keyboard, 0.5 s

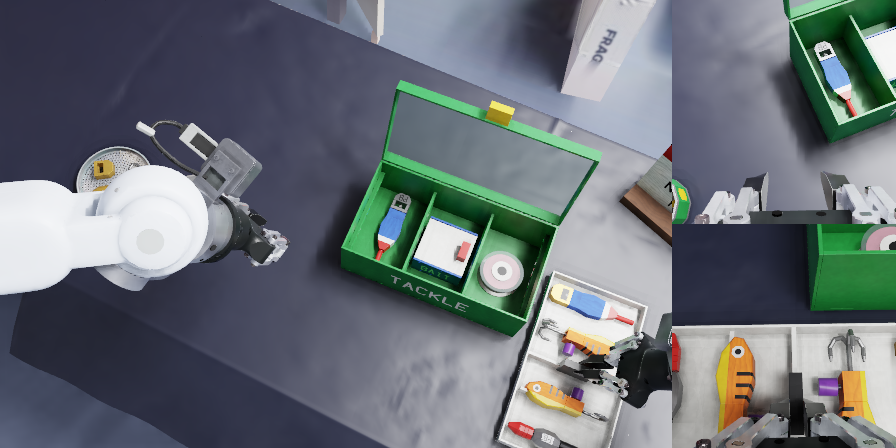R 335 991 194, -42 89 18, 39 0 92, 10. L -79 844 337, 29 90 32, 73 1 -68, 41. Camera 1026, 0 92 38, 100 0 0

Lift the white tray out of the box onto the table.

R> f1 z20 L> d5 f13 s13 i1 e5 l3 x1
